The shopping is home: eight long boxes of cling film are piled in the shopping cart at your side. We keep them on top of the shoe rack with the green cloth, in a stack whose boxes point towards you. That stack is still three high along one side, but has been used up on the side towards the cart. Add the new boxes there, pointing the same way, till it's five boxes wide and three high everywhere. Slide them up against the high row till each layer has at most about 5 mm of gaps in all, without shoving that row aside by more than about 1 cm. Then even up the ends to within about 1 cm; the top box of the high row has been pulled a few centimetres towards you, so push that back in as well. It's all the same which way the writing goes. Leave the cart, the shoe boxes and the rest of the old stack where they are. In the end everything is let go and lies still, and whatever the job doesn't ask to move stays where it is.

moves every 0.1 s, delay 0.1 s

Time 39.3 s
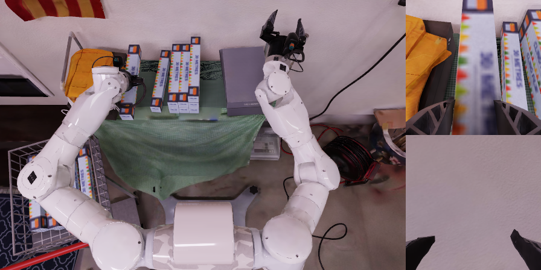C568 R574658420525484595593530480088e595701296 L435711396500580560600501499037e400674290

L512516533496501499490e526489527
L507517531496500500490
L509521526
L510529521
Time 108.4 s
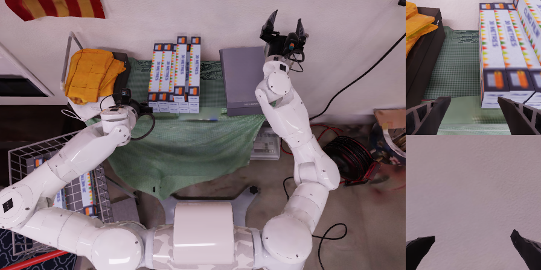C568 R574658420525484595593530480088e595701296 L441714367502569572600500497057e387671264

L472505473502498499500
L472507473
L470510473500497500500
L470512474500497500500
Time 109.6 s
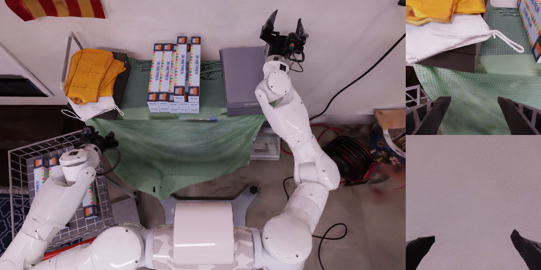C568 R574658420525484595593530480088e595701296 L411726342496569572600500505057e388679221

L469518479498496500500
L469518479497495500500
L470518479497495499500
L470518479498496499500
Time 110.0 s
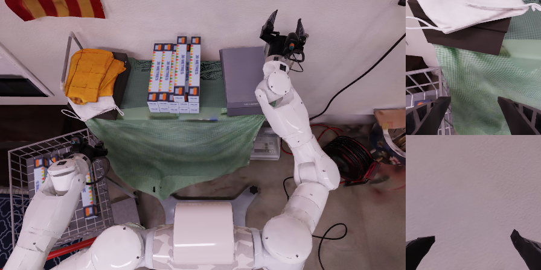C568 R574658420525484595593530480088e595701296 L398733334493571570600499510057e392679212

L469518479498496499500
L469518479497495500500
L469517479497495500500
L471517479498496500500
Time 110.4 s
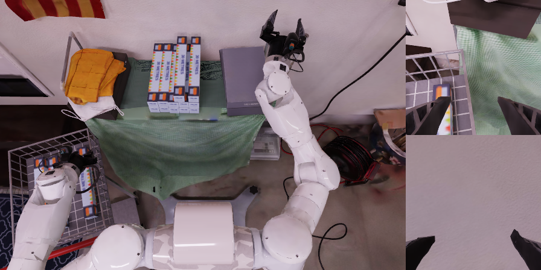C568 R574658420525484595593530480088e595701296 L387739326491573568599499514057e395678206

L470517479498496500500
L470518478497496499500
L470517479497496499500
L470517479497496500500
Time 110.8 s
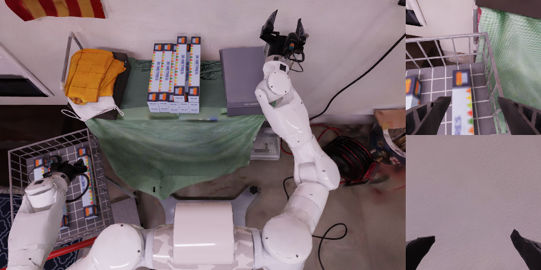C568 R574658420525484595593530480088e595701296 L377745320489575566598499518057e397676203

L471518478498496500500
L471518479498496500500
L471518478497496500500
L471517479497496500500
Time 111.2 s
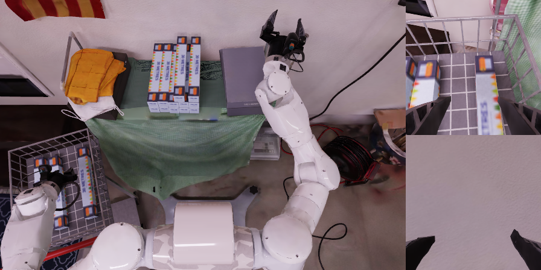C568 R574658420525484595593530480088e595701296 L365752312486577563597499523057e398675202

L471517479498496500500
L473519481498497500500
L475522482498497500500
L478521484
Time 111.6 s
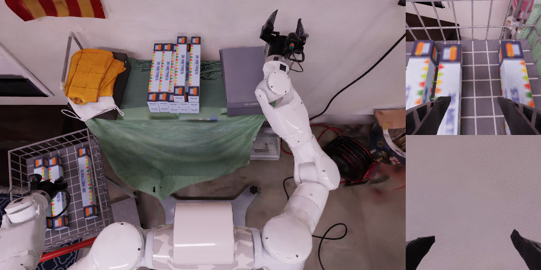C568 R574658420525484595593530480088e595701296 L355758305483578561596500527057e398674202

L486514489
L490514492
L492515494
L492515494499499499500
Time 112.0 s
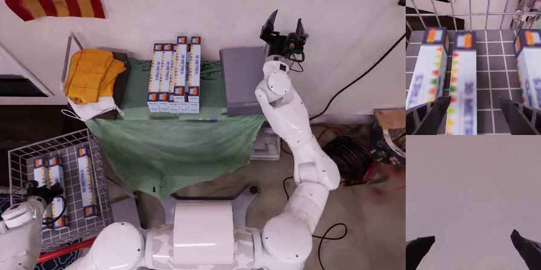C568 R574658420525484595593530480088e595701296 L349766300482578560596500528057e396675204

L494511497
L495508498
L496507498
L496506498
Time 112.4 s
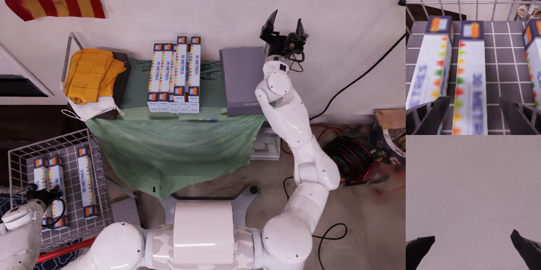C568 R574658420525484595593530480088e595701296 L347770299483579559596500529057e395676206

L497506498
L496506498
L497506499
L498503500
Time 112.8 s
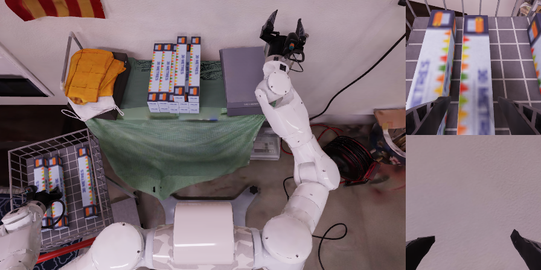C568 R574658420525484595593530480088e595701296 L345772298483579559596500529057e394676207

hold
hold
hold
L500507501
L500513500
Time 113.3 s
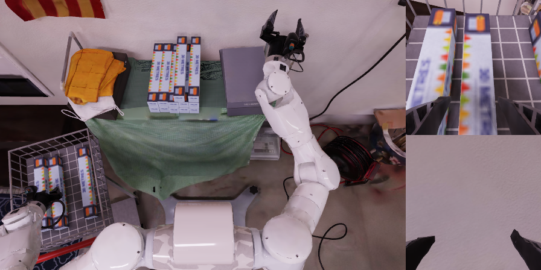C568 R574658420525484595593530480088e595701296 L345773298483579559596500529057e394677207

L501515500
L500512500
L499509500
L498508499
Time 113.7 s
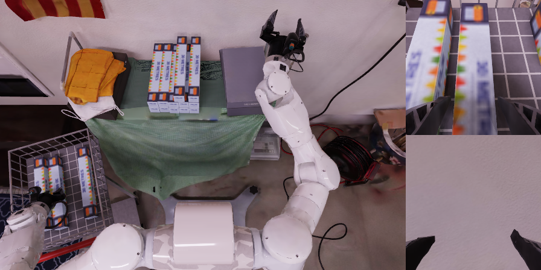C568 R574658420525484595593530480088e595701296 L346778298484579559596499528057e393678209

L498507500
L498508500
L498507500
L498505499
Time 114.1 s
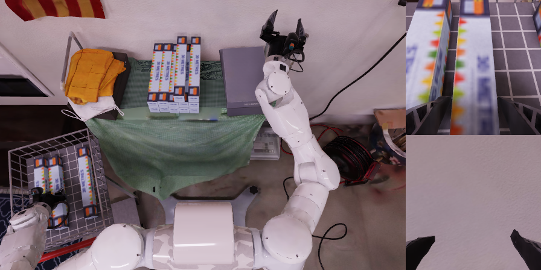C568 R574658420525484595593530480088e595701296 L346781298484579560596499528057e392679211

L497502499
L497500500
L498500500
hold
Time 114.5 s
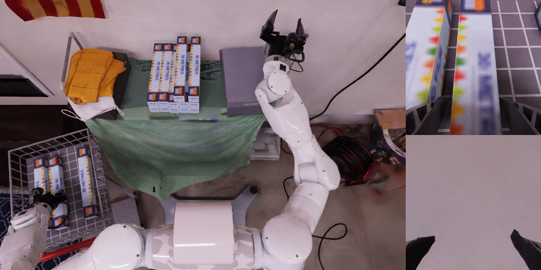C568 R574658420525484595593530480088e595701296 L346782298484579559596499528057e392679211

hold
hold
hold
hold
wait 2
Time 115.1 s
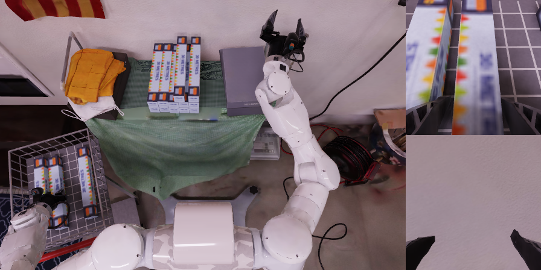C568 R574658420525484595593530480088e595701296 L345782298483579559596499529057e392679211

hold
L500500500500500500460
L500500500500500500460
L500500500500500500460
L500500500500500500463
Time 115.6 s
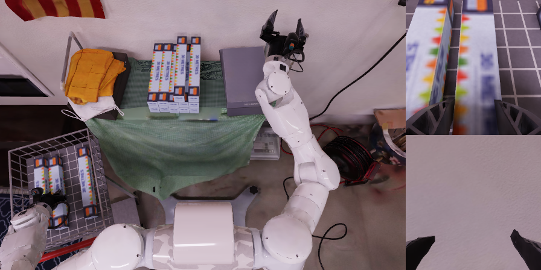C568 R574658420525484595593530480088e595701296 L345782298483579559596499529037e392679211

L500500500500501500465
L500500500500501500465
L500500500500500500465
L501497500
